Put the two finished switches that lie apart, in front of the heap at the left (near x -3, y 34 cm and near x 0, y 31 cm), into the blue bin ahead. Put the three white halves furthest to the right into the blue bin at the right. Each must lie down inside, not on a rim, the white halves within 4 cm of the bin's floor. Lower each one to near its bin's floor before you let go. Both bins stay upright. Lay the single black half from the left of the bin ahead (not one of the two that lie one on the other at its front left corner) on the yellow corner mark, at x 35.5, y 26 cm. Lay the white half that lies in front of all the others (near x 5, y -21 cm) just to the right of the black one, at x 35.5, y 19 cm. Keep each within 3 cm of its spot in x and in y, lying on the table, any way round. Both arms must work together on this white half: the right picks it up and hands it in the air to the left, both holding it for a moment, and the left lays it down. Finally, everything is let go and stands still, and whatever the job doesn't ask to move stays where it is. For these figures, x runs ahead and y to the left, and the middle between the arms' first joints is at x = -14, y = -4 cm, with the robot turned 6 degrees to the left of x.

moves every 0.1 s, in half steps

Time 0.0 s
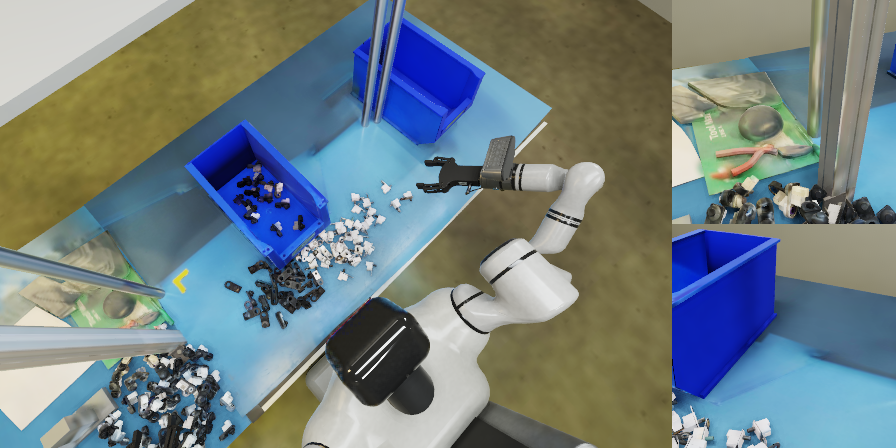C572 R557688348424556532538498593062e605670281 L409690205469557576593501537062e474672159

L500500503e498498499
L501500514497504497500e490496497
L505500528492510493500e478490492
L507498541487514491500e466482487
L511498549482516490500e459478486
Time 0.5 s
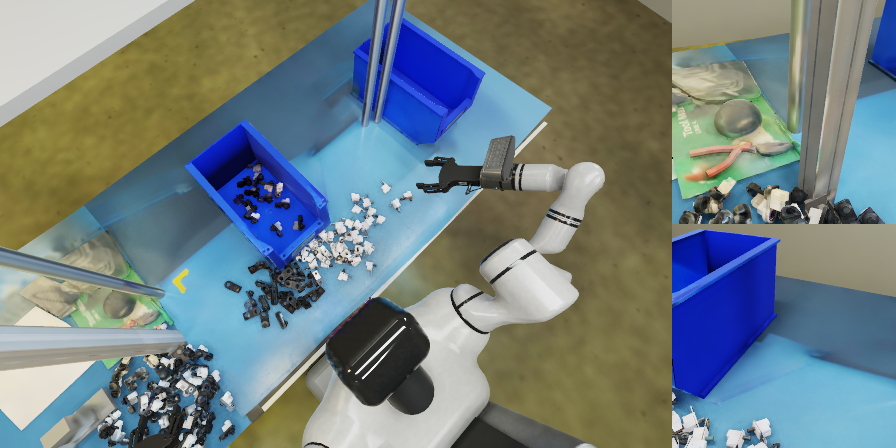C572 R557688348424556532538498593062e605670281 L412691212479564574595496530062e469670157

L517502551479518490500e452472485
L525508551475518489500e448466487
L532512546469518490500e444460486
L538516538467516493500e439454488
L542522525464514493500e441448489
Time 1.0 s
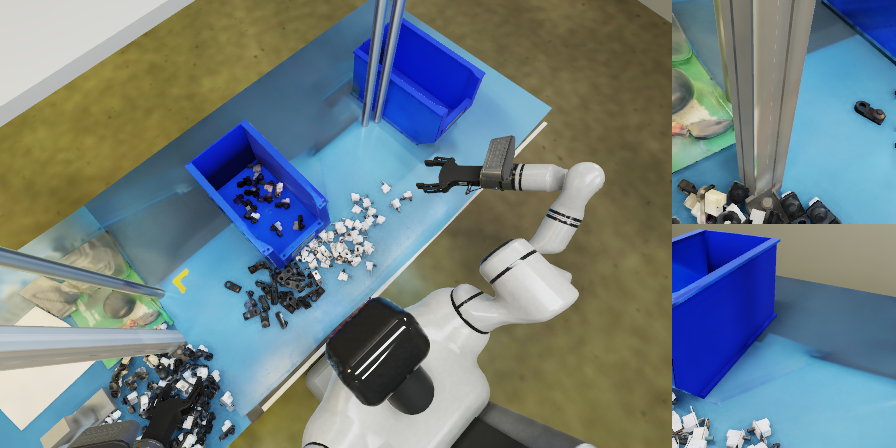C572 R557688348424556532538498593062e605670281 L422695224498582557598490517062e456660154

L546528511461512493500e440444493
L545530494461510496500e443440496
L544532477462508499500e450438497
L540530463460504500500e453436499
L533528452462500501500e458438503
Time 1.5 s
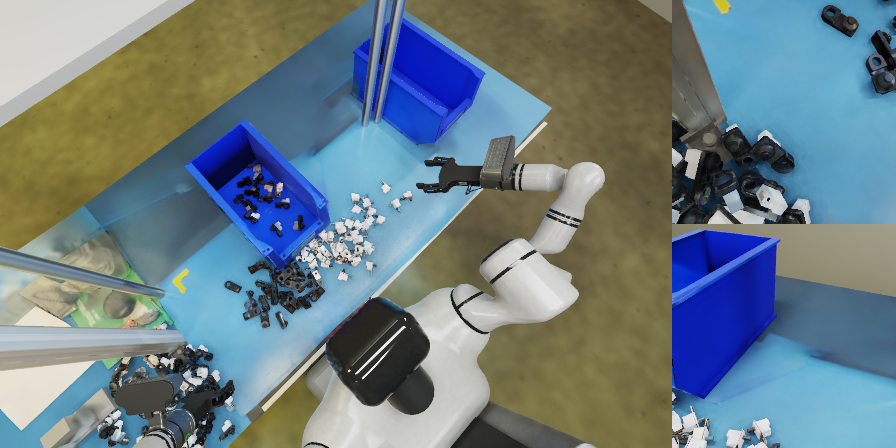C572 R557688348424556532538498593062e605670281 L434703221506596529598489515062e444647154

L526524446465498504500e465440504
L521518442469498505500e470444504
L516512445472498505500e478452505
L510508451478496505500e482460506
L504504464485496505500e490470502
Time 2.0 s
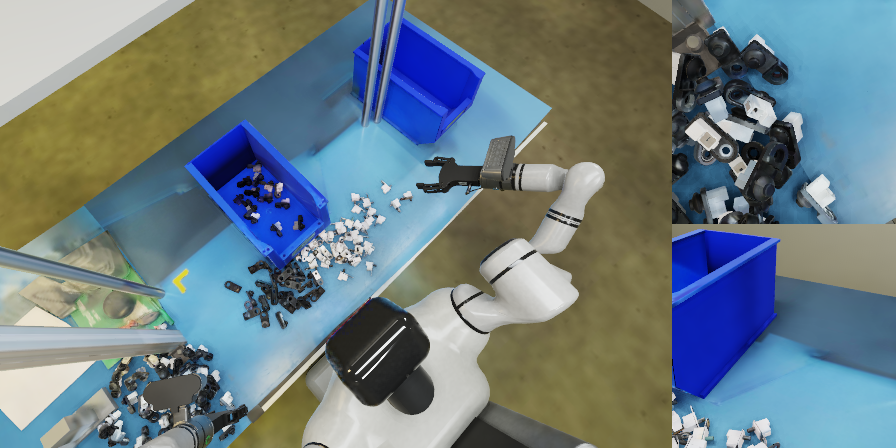C572 R557688348424556532538498593062e605670281 L441709207504600501598496521062e437634155

L501502477490498502500e494482500
L497500492e497492500
hold
hold
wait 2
L501500498499454502500
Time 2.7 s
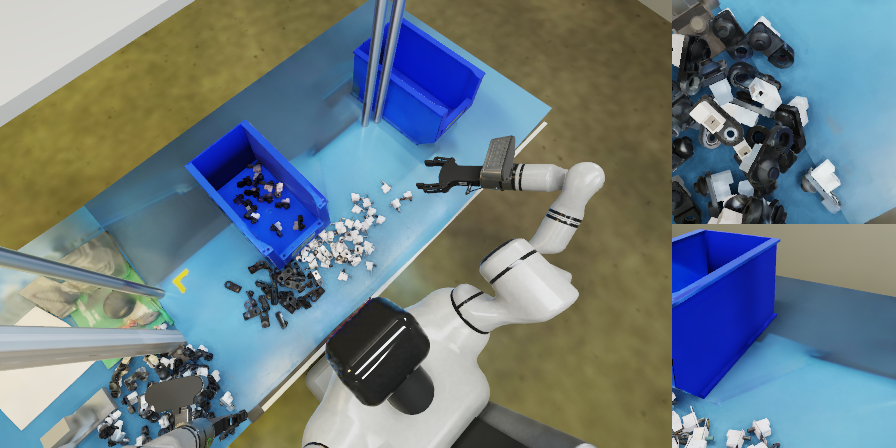C572 R557688348424556532538498593062e605670281 L441709205503600498596497529062e436633155

L501500498497410503500
L500500500497400503500
L500500503497400503500
L502502501499444502500
L500500503500488500500
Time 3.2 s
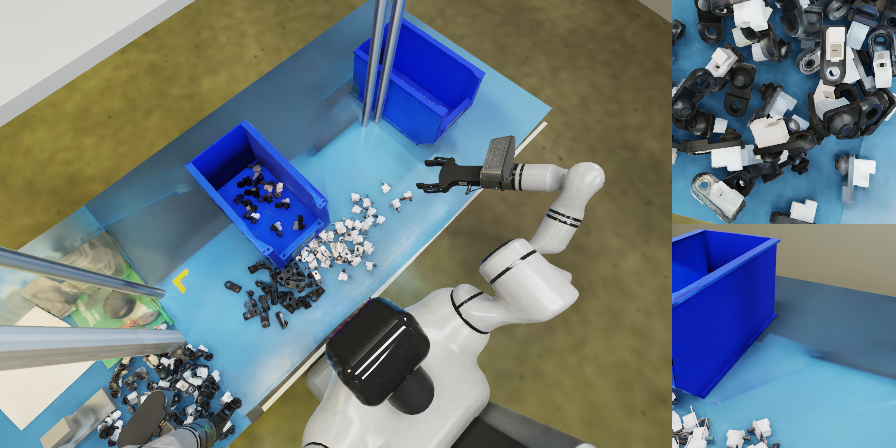C572 R557688348424556532538498593062e605670281 L441709204503600498554500584062e437635155

hold
hold
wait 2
L495510506502502501488
L488518511502504501488
L489514509502502501493
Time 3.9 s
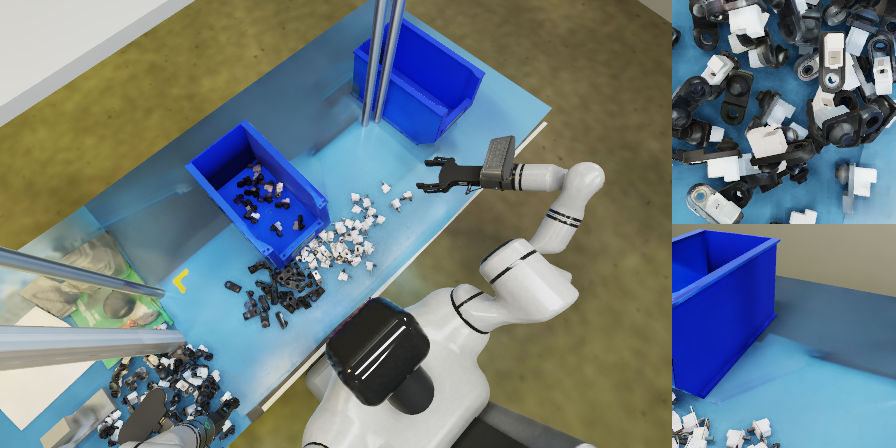C572 R557688348424556532538498593062e605670281 L440711205502600498554500584052e437636156

L490514512502502501500
L487518512502504501500
L484520515502506501500
L492514509
L491514511
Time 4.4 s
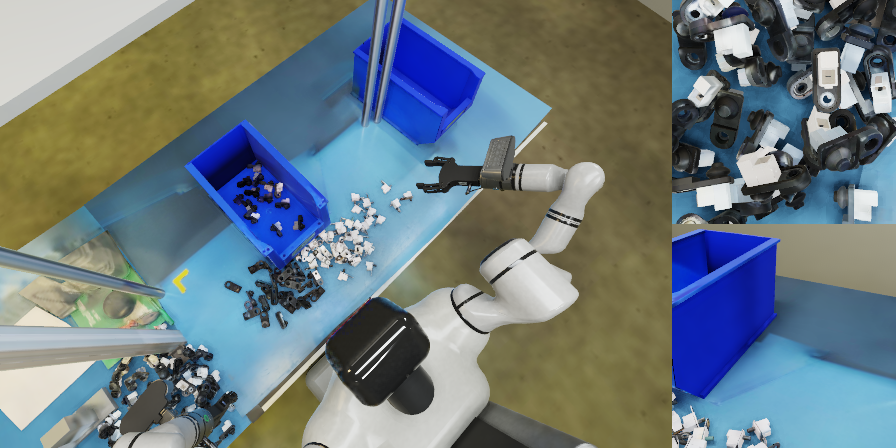C572 R557688348424556532538498593062e605670281 L437715208502600499557500582051e436639158

L487518512503504503500
L484522515503504503500
L491518511
L492518509502502501500
L493524508
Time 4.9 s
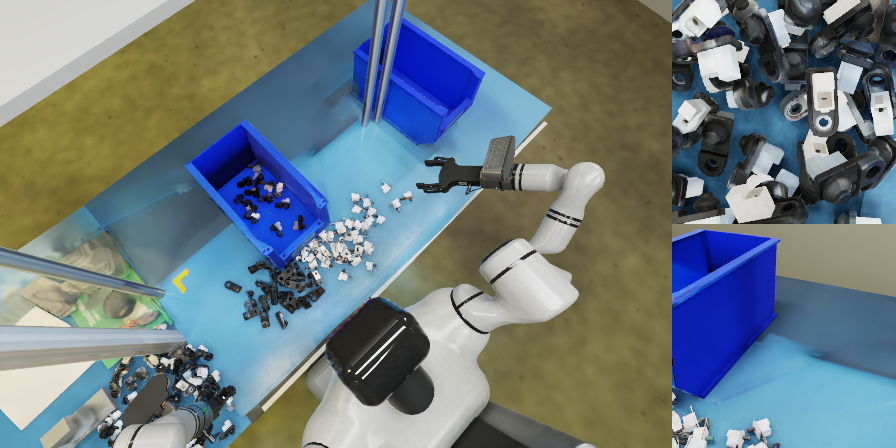C572 R557688348424556532538498593062e605670281 L435720211500600500559500581051e437642159

L495530506
L497530503
L499530502
L500518500
L500506500500502500460
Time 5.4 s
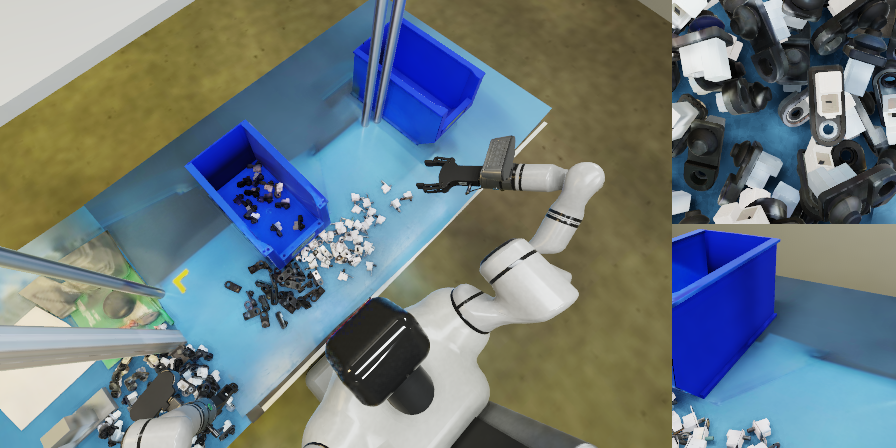C572 R557688348424556532538498593062e605670281 L434726211501600500559500581045e438645159

L500500500499502502460
L500500500499500502462
L499500502502500501466
L497502500502500501466
L498500499500500500466
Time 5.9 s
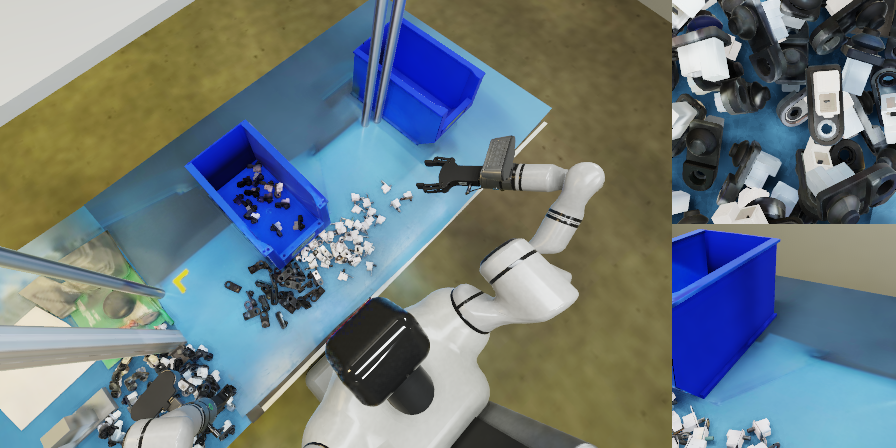C572 R557688348424556532538498593062e605670281 L434726211500600500559500581035e438645159

L502464507
L506430518502502501490
L518424550505504504490
L532432573506502505490
L541434591510504503490
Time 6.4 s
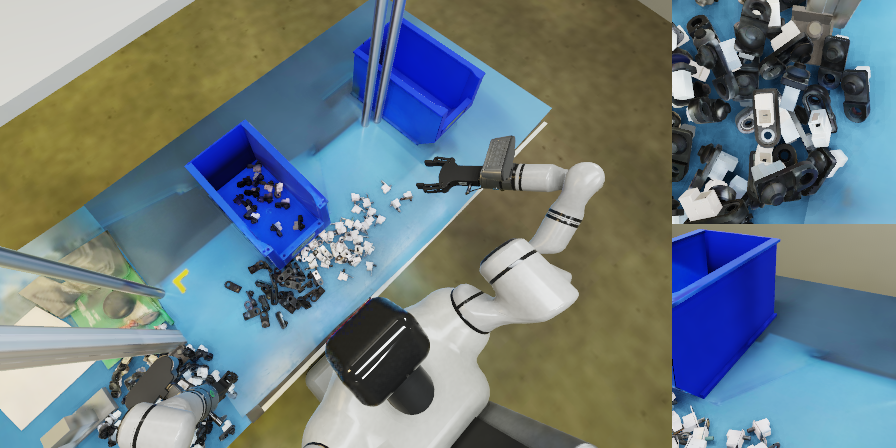C572 R557688348424556532538498593062e605670281 L440710222499600504558498582035e430640171

L542436592510504503490
L541436591510504503490
L542436592510506503490
L542436592509504505490e481438611
L542436592509504505490e492426607
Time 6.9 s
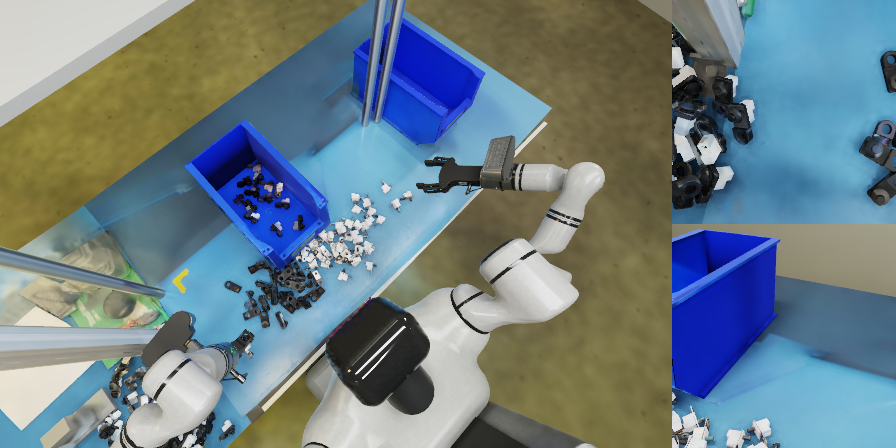C572 R557688348424556532538498593062e605670281 L451694245496599511558493581035e424631198

L540432595512504505490
L541434593510502503490
L544436590507502504490
L545436589509504505490e533430581
L545436589509504505490e539428571
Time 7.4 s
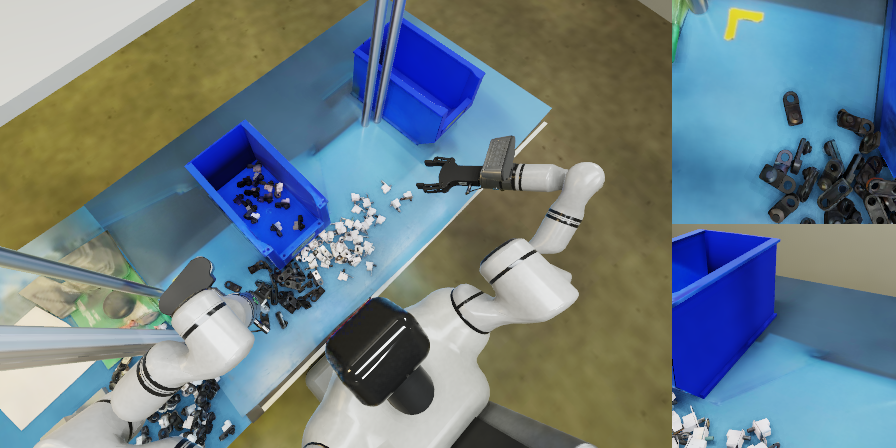C572 R557688348424556532538498593062e605670281 L460679266493598518559489580035e429617220

L541432591512502505490
L544434590510502503490
L544436590510502503490
L539444581509502505490
L537450571507502504490
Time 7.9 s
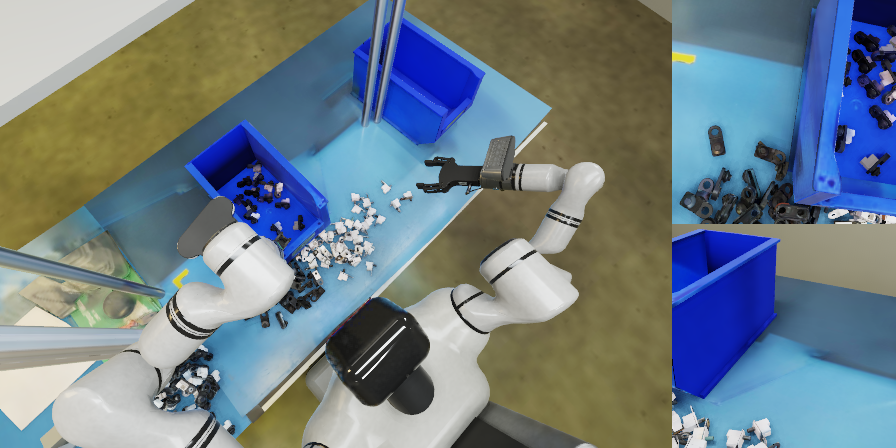C572 R557688348424556532538498593062e605670281 L470663289490596527559484579035e442604236

L521472540e531470519
L507492514e510484503
hold
hold
hold
L501504508e503502503
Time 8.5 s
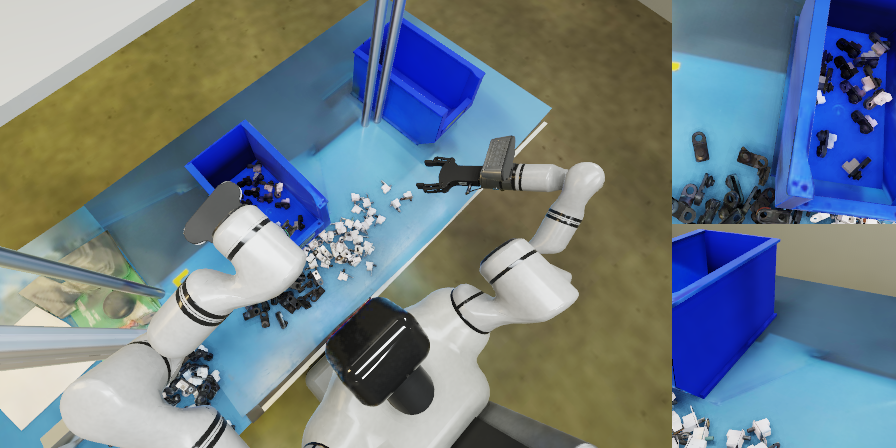C572 R557688348424556532538498593062e605670281 L473659294490595528560483578035e446601239

L509522529501498496490e506514511
L518546555501498490490e513530522
L520572575500496487490e519546530
L511594589502496489490e524558534
L500614592504496493490e531566535
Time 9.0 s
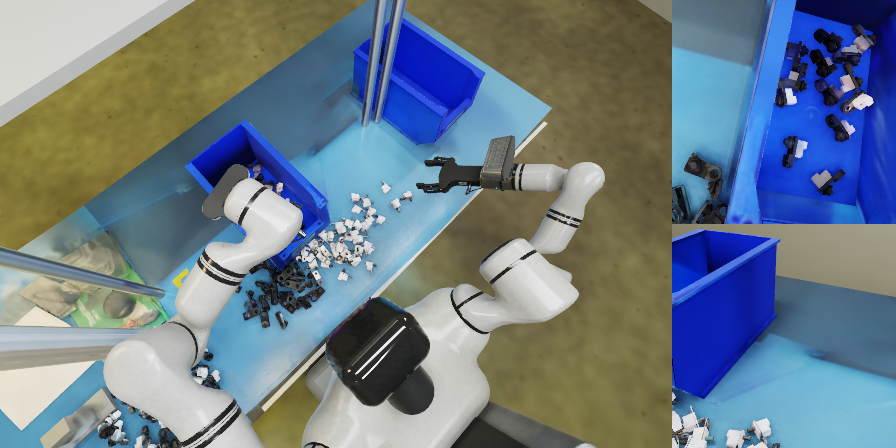C572 R557688348424556532538498593062e605670281 L475675312496595530556477580035e450610244

L485628588504496498490e536570531
L473634577503498505490e543572529
L463632561502502513490e544570525
L461622543501504517490e542564518
L465604528501506517490e538554511
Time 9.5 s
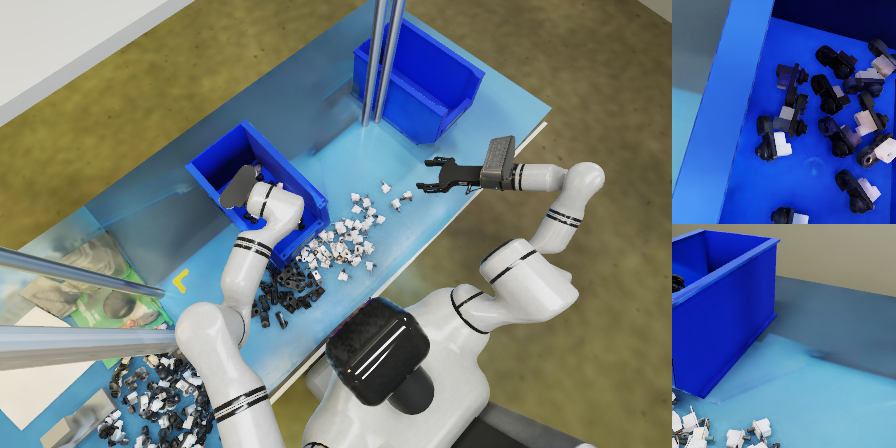C572 R557688348424556532538498593062e605670281 L465703328489594533557479579035e459625250

L473578516501506514490e529542506
L486546507501504508490e516526503
L496520502e507510501
L500508500
hold
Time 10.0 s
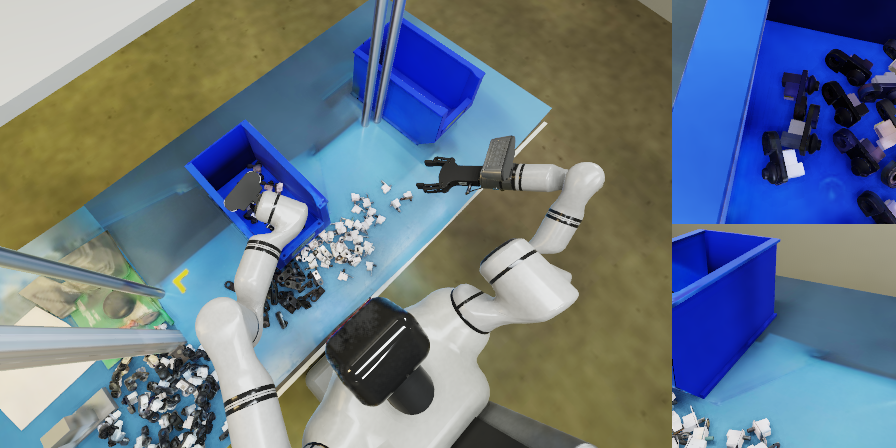C572 R557688348424556532538498593062e605670281 L461714331483592534561482578035e463630251

hold
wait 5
L499510504
L496522507
L499526510
L502526510
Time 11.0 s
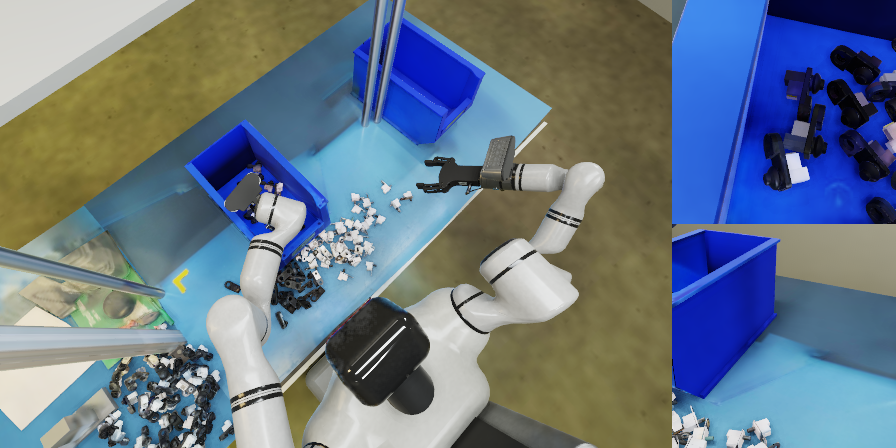C572 R557688348424556532538498593062e605670281 L459719332483592534561483578035e467632252

L502522510
L505512507500500500514
L507504504500500500511
L506500502501502498508
hold
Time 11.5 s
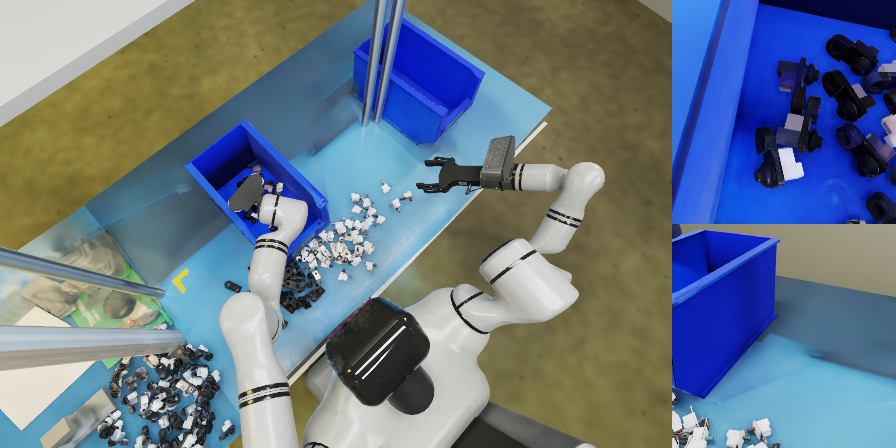C572 R557688348424556532538498593062e605670281 L461721333484593534561482577044e470633253

L494496500
L494496500
L502466489501488498500
L507434477502480494500
L502406470505476494500
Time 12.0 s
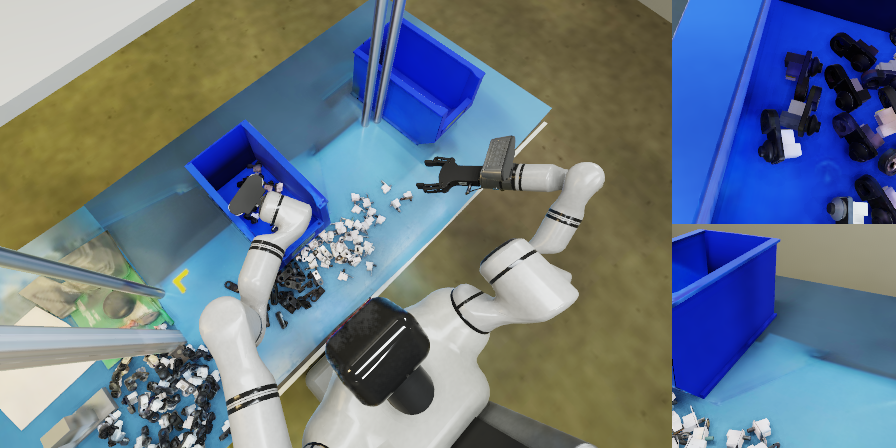C572 R557688348424556532538498593062e605670281 L464713329484593534553479582044e463630251

L496394465507470492500
L500390466507470492500
L503390466505470491500
L510394458506470490500
L509398450506468490500
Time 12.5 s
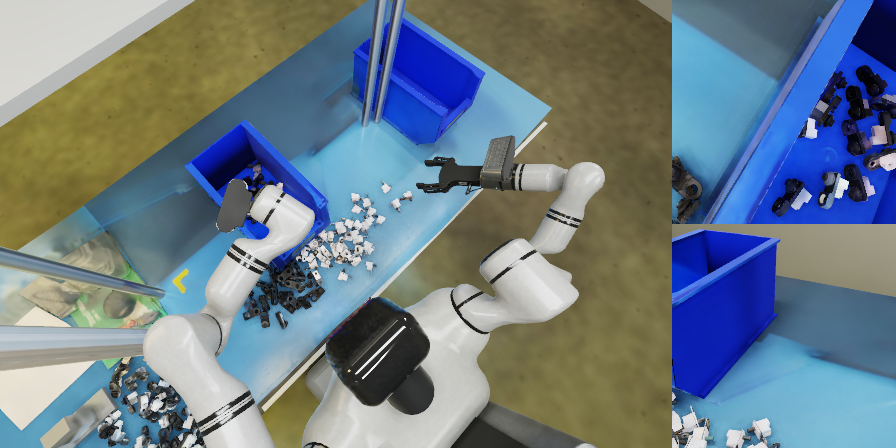C572 R557688348424556532538498593062e605670281 L468687318484593534525471592044e453617247

L505410433501470490510e474440478
L507418421495470488510e480440477
L506426416492470488507
L508432412492470488500
L507436409493470486500
